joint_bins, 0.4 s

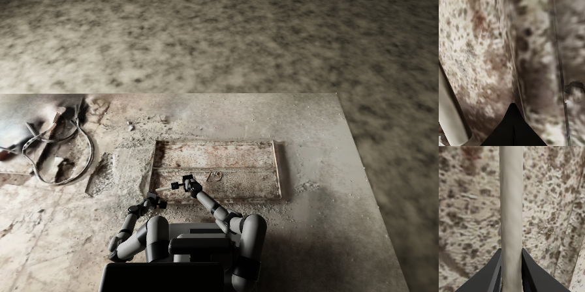R joints -6 -11 -43 -67 -70 23 -51, 457 168 61, 26 32 -91, 91 22 34, 18. L joints 13 53 -9 -86 -50 -22 -20, 380 349 15, 52 -25 -81, -80 17 -57, 0. Camera -84 -49 1464, 51 0 -86, 2 -100 1

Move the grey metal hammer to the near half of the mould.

127 129 128 128 129 127 128 0 128 128 128 129 128 127 128 0
